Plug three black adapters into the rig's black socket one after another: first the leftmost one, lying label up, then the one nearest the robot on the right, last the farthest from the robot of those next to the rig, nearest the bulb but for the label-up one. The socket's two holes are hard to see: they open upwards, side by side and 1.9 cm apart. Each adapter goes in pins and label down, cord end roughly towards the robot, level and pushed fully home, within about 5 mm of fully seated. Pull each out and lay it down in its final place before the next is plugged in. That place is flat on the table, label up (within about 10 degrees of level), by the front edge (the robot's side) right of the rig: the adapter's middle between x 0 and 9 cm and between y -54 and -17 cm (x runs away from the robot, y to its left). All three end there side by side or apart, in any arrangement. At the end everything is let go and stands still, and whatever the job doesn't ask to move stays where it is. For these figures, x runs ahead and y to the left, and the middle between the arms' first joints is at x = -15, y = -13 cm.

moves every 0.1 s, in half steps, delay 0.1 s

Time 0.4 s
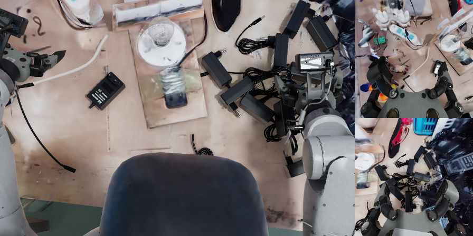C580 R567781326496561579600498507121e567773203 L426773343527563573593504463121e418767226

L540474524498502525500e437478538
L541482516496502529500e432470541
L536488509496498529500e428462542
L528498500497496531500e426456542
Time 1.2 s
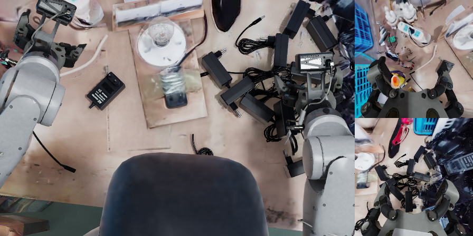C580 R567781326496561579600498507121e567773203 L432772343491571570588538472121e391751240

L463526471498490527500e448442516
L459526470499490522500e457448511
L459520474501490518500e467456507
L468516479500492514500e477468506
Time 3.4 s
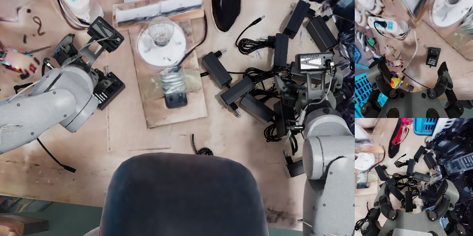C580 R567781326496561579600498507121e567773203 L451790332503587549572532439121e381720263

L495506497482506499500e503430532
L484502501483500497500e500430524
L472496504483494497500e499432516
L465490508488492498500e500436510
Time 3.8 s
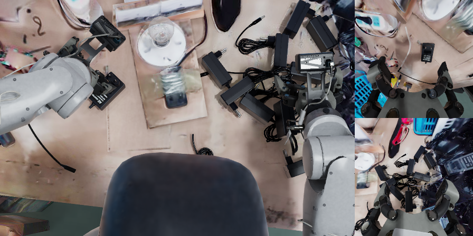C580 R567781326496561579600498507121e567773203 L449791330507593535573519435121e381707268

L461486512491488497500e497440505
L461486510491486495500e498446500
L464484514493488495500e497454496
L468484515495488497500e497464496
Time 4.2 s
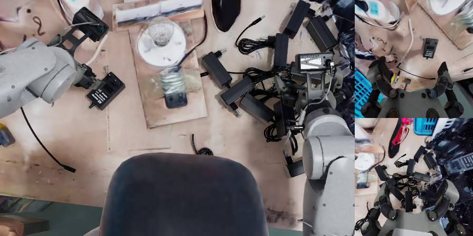C580 R567781326496561579600498507121e567773203 L443789331508595529579511440121e381697269

L476486512498490498500e499474496
L485490508e499484496
L493496505e500492498
L496498503
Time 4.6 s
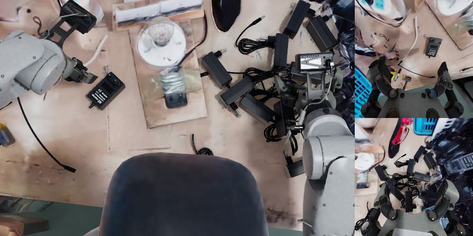C580 R567781326496561579600498507121e567773203 L439787332508596528582510443121e380693268

hold
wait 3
L512506496500502498500e505498505
L542520485495510495500e522490523
L576536468489520492500e545480543
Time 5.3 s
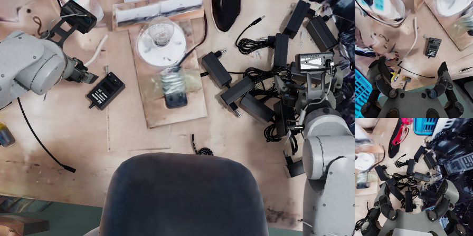C580 R567781326496561579600498507121e567773203 L443789331511596526580507441121e384691271

L594546453484524490500e568468558
L587550448483522493500e587456563
L566550453485518496500e602446559
L536542472492512499500e611440549
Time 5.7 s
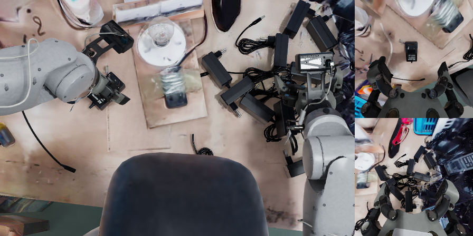C580 R567781326496561579600498507121e567773203 L462799321522597512571493430121e399683281

L507530495499504504500e613438535
L483516523505498507500e609442521
L472502541511496508500e597450509
L469492545513494508500e575462500
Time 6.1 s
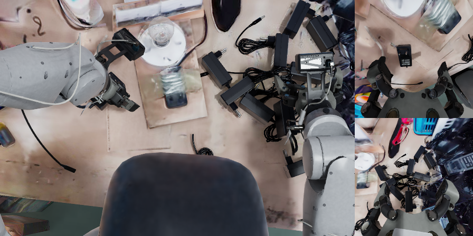C580 R567781326496561579600498507121e567773203 L463803323521597514571495430121e419673287

L479490532509496505500e546478499
L490496516e518492499
L497500505
hold
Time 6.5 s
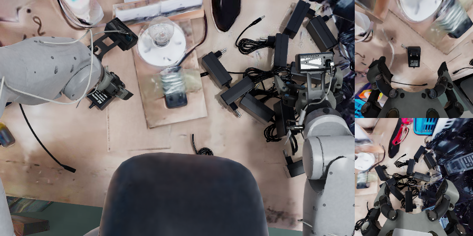C580 R567781326496561579600498507121e567773203 L460802327519597518573499431121e426670288

hold
hold
L502530502500502500460
L505552503500504500460
L504552499498502500460
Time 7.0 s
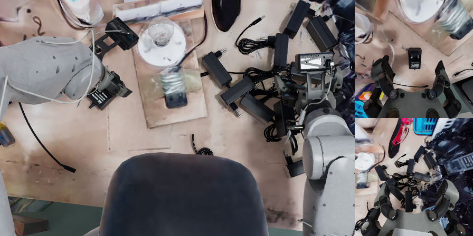C580 R567781326496561579600498507121e567773203 L460807328519596519572500430090e427673289

L504540499498500500479
L504536499500500500491
L504532497
L502520498
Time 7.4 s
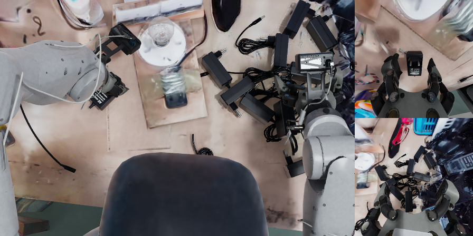C580 R567781326496561579600498507121e567773203 L461814328519597518572499430069e429679291

L500514500
L500514500
L502516498
L502516500
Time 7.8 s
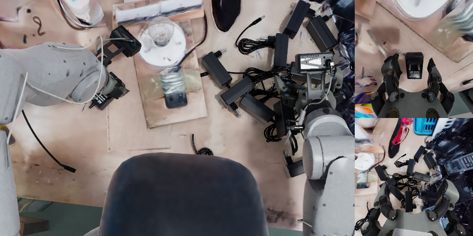C580 R567781326496561579600498507121e567773203 L461817328519597518572499430069e429682292

L500516500
L500514500
L502512500
L502506500500502500460
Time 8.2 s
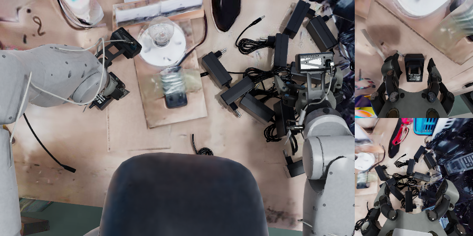C580 R567781326496561579600498507121e567773203 L460819328518597518572499430069e430684292

L502502500500502500460
L502502500500500500460
L500502500500500500460
L500502498500500500460
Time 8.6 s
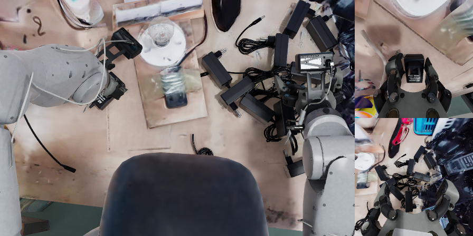C580 R567781326496561579600498507121e567773203 L461820328519597518571499430052e430685293

L500502498500500500460
hold
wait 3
R488492490509498505460 L502470500503500495490
R475486480518496509460 L502440500509500491490
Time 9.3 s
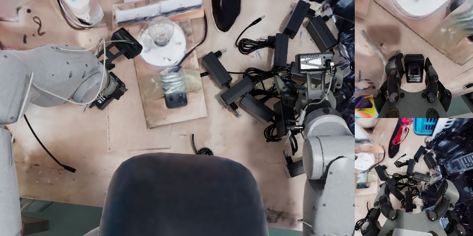C580 R566780326495558581600499507108e566773200 L461818327520596518571499430052e429682292

R469490470518496511460 L501424506513498490490
R471490470518496509461 L507426503510494488490
R471488470520496509473 L516426499508492485490
R471490470518496511488 L520426501507492483490
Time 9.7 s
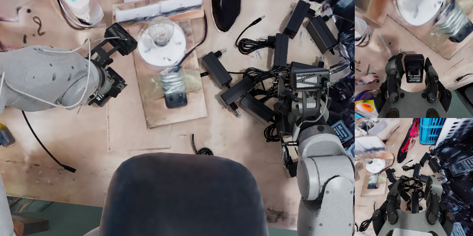C580 R560776322488544589599505511052e563770189 L462803328528592526573497432052e423672288

R466490467520496513500 L536434498505488481490
R464486465522496513500 L550442496501482478490
R471494470516498510500 L544458495499486482490
R469492470518496511500 L544464499497484482490
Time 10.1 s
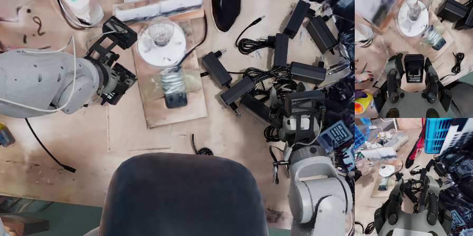C580 R553773316483529594598511514051e559766178 L470792327537588531579488440052e418667284

R460482466525494514500 L558464495495478479490
R471496472514496510500 L544472497498486484490
R471500472514496510500 L544472495498486484490
R462484467524494512500 L554466496495478479490
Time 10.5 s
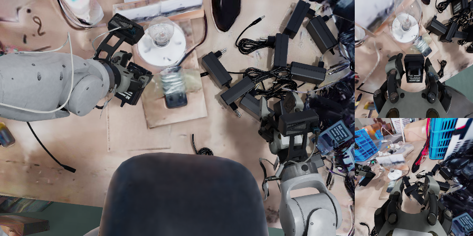C580 R547768311478511597597516520051e557761170 L479787327543584534584476452052e415667284

R470498474513496508500 L545474493498486484490
R472498474514496510500 L543476493498486484490
R462484467525496514500 L556470493493480479490
R472500474514496510500 L543476493496486485490
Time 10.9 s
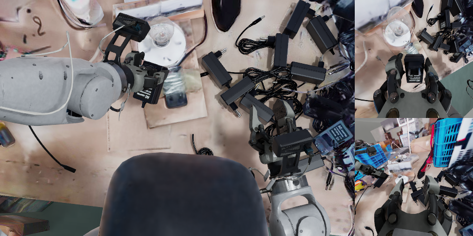C580 R540764305475493597595519526051e555758165 L490781326549578538586463465052e414668284

R470498476514496510500 L543476493498486484490
R463482469524494512500 L553468492495480479490
R468496477514496510500 L543476491496486485490
R489506492491490544500 L543476491496486486490
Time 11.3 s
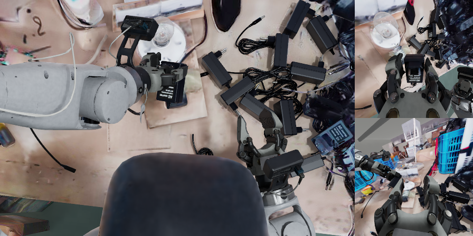C580 R534762300473479594592522531051e554756163 L498776325554573542584452475052e413670285

R498502498477482583500 L555468491493480481490
R502502500482488555500 L545474491496488485490
R502502498482488555500 L543476491496486485490
R502502498477482583500 L555470491495480479490
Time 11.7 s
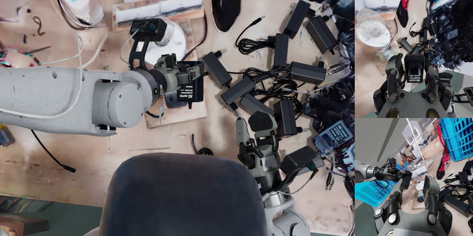C580 R534763300473480594564569533051e553756163 L507770325556568547581442489052e414673286

R500500500484488553500 L545476489496488485490
R498502500485488547500 L541480489496488486490
R498498500482484564500 L543476493496484485490
R496498499485486559500 L547476489495488483490
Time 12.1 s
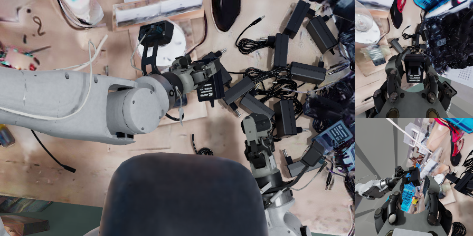C580 R535763300473480594521594526051e554756163 L516765324558563552574433500052e417676288

R496500501493492530500 L525486494498494490490
R496502501492492524500 L520488497499494492490
R498500500491492532500 L522486499499492492490
R498498500493492530500 L526486496499492492490
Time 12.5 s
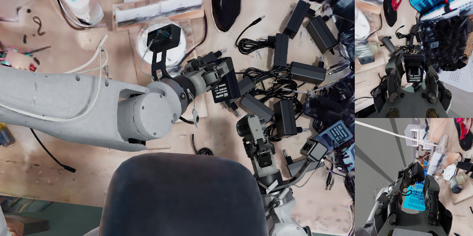C580 R535763300473479594495598520051e556756163 L521762323559560554569428505052e419678289

R496500501494494523500 L520488497497494492490
R498502500495496519500 L516490498497496494490
R498502500495496517500 L514490500499496494490
R498502500495494517500 L516490498499496494490
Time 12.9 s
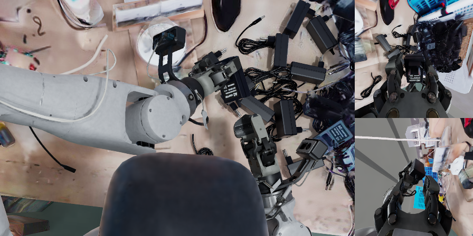C580 R535763300473479594479597515051e557756163 L524761323559558556566425508052e421679290

R496500499495494517500 L514492498499496496490
R498502500494496515500 L512492500499496496490
R498500500486488551500 L508494499
R498500500475480587500 L504496499
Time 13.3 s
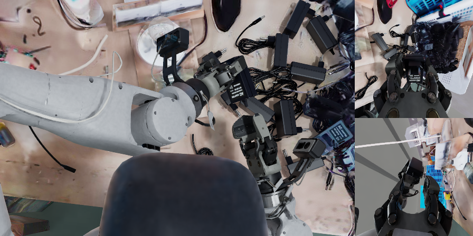C580 R534763300473479594456589507051e557756163 L526760323559557557564424511052e422680290

R496500499473478595500
R498500500473478597500
R500500500471478598500
R504502499471480598500
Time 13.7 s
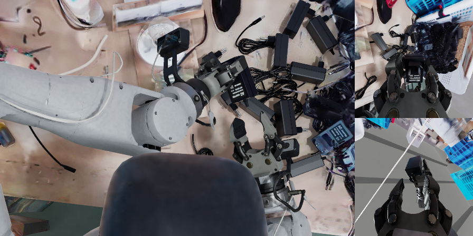C580 R533763300471479594408534479051e554756163 L526759323559557557564424511052e422680290

R504500499471480598500
R504500501471480598500
R504500501471480596500
R504500499473480595500
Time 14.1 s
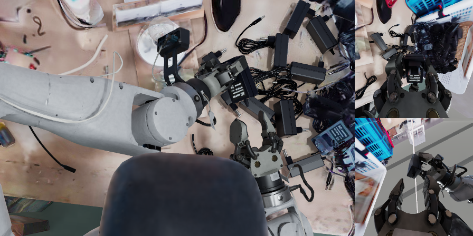C580 R533763300472479594417457465051e549756164 L527759323559557557564424511052e422680290

R504498499484490553500
R500502500496498511500
hold
hold
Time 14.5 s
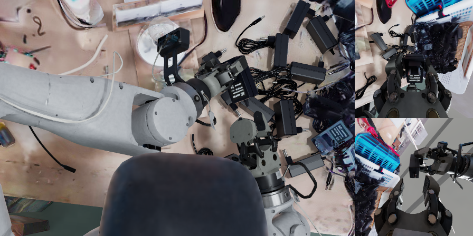C580 R533763300472479594431437465051e546757165 L527759323559557557564424511052e422680290

hold
R496494523
R490490540
R486484543
R487488534
R492492526
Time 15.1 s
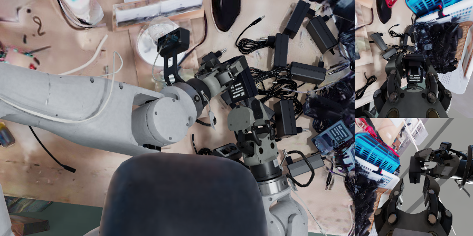C580 R531761307472479594431437466051e545760169 L527759323559557557564424511052e422680290

R493496521
R493496519
R493496517
R492496515
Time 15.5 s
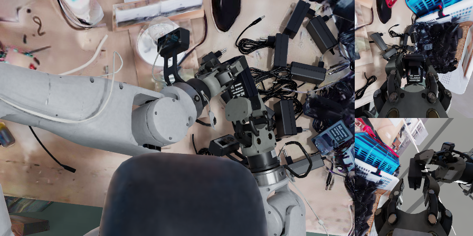C580 R531760311472479594431437466051e544762173 L527759323559557557564424511052e422680290

R494498515
R494496515
R494496513
R495498507500500500460
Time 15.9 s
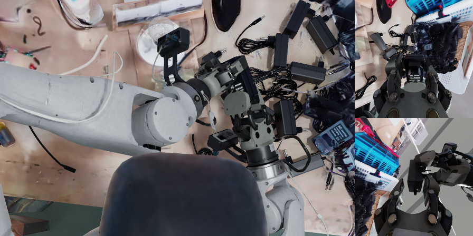C580 R530759313472479594431437465051e544763175 L527759323559557557564424511052e422680290

R496500503500500500460
R498502500500500500463
R498502500500500500467
R498502500500500500467
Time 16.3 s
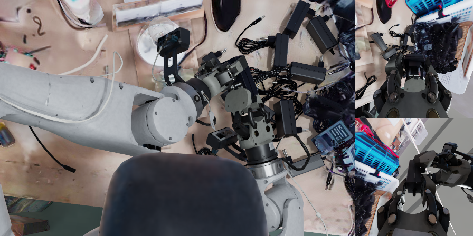C580 R530759313473479594431437465034e543764175 L527759323559557557564424511052e422680290

R498502500500500500467
hold
hold
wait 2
L500500500500500500515
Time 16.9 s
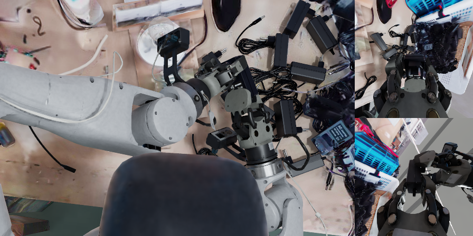C580 R530759313473479594431437465034e543764175 L526759323559557557564424511052e422680290

L500500500500500500515
L500500500500500500512
R502494500
R502494500
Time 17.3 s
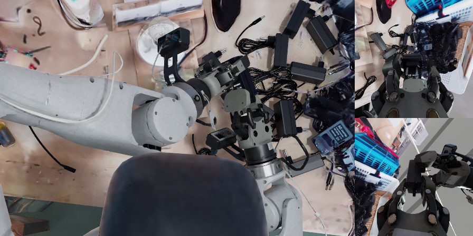C580 R529760313472479594431437466034e543764175 L527759323559557557564424511065e422680290

R502496500
hold
L481484485
L463466469
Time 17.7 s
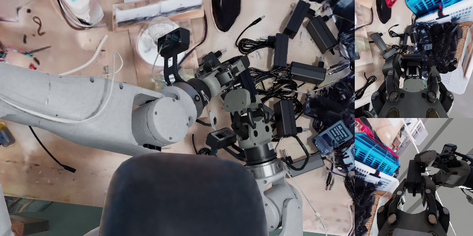C580 R529760313472479594431437466034e543764175 L525758321559557557564424511065e420678289

L458458466
L458456466
L456456464
L458458466
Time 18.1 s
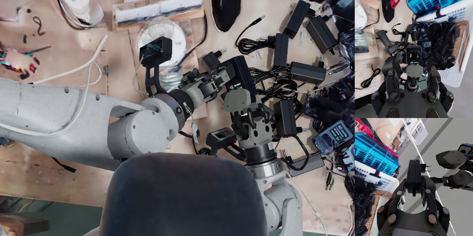C580 R529760313473479594431437466034e543764175 L516750314559557557564424511065e412673286

L477474481
R500500500512510458490 L499488496501500506500
R500500500525518417490 L511496502502500514500
R498498500528520407490 L517492505504502515500
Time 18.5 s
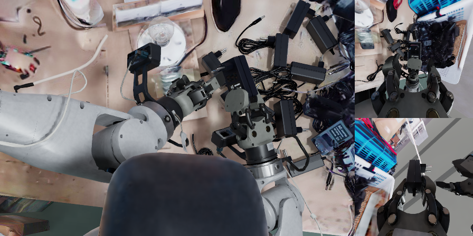C580 R530759313473479594412465467034e545764175 L514747311556560557568427511065e410670283

R496502501527520405490 L517494505503502518500
R494500499527520405490 L517494507503500518500
R494500501527520405490 L519492507504500515500
R494498501527518405490 L519492505504500515500
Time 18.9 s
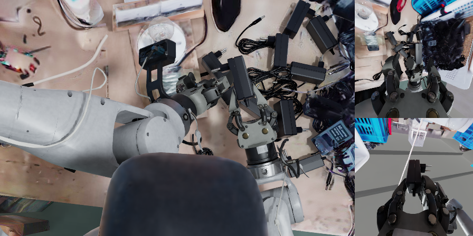C580 R530760314473479594410539483034e551765175 L517747312548566558576436509065e418666284

R496498501527518405490 L517494505502500516500
R498498498527520405490 L517494505502500516500
R498498498529520404490 L517492505502500516500
R496498501527518413490 L517492505504502515500
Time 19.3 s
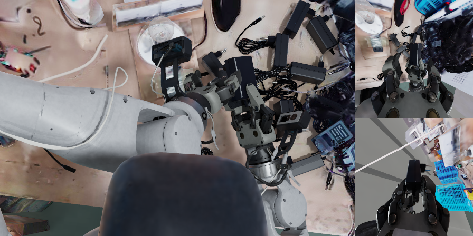C580 R530760314472480594460591508034e557765176 L520747313539571558584446509065e426662284

R498500500524518421490 L515492508504502514500
R498498500517514441490 L511496504502500510500
R498500500517512441490 L513496504502500510500
R498496500523516428490 L513496504502500514500
